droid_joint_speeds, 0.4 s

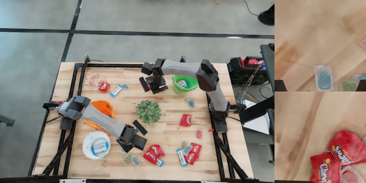R joints -28 128 102 -66 -2 -50, 195 -120 46, -4 -1 -100, 91 41 -4, 72. L joints -22 126 96 -61 0 -68, -196 114 40, 1 1 -100, -72 -70 -2, 39. Camera -305 24 1045, 41 1 -91, 2 -100 -1

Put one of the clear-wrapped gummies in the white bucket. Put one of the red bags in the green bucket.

[-0.01, 0.08, -0.17, 0.25, -0.01, -0.01, 0.03, 0.00, 0.07, -0.11, 0.19, 0.00, 0.00, 0.46]
